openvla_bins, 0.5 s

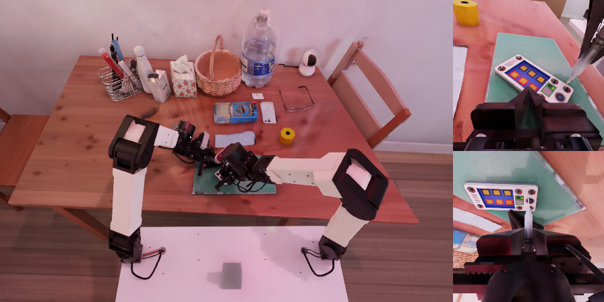R -4 67 931, -42 4 90, -70 61 -36, 11. L -15 52 1015, 88 39 26, -14 75 -65, 0. Camera 923, 2 -51 -86

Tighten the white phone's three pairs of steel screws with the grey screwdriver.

121 121 132 127 89 65 0 128 128 128 128 128 128 0
